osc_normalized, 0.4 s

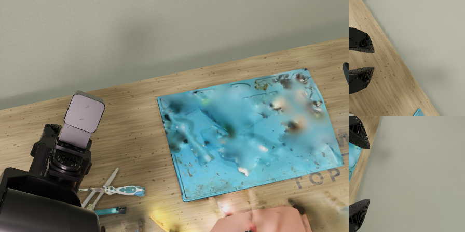R 483 -343 260, 94 24 -24, 25 -97 1, 92. L 621 123 77, 77 -14 -62, -48 -78 -41, 27. Camera 162 94 761, 52 -20 -83, -37 -93 0

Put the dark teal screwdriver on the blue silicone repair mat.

[0.000, 0.000, 0.000, 0.000, 0.000, 0.000, -1.00, -0.057, -0.127, -0.062, 0.289, 0.224, -0.231, 0.43]
